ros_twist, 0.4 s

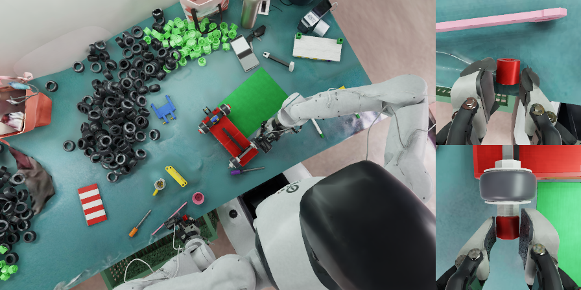R 280 -75 68, -13 52 -85, 97 24 0, 23. L 120 386 15, 49 8 -87, 15 -99 0, 22. Camera 296 130 1265, 4 -2 -100, -48 -88 0

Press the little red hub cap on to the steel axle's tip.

right_twist: {linear: {x: 0.000, y: 0.000, z: 0.000}, angular: {x: 0.00, y: 0.00, z: 0.00}}
right_gripper: {position: 0.000}
left_twist: {linear: {x: 0.007, y: -0.010, z: 0.091}, angular: {x: 0.01, y: 0.02, z: -0.05}}
left_gripper: {position: 0.000}
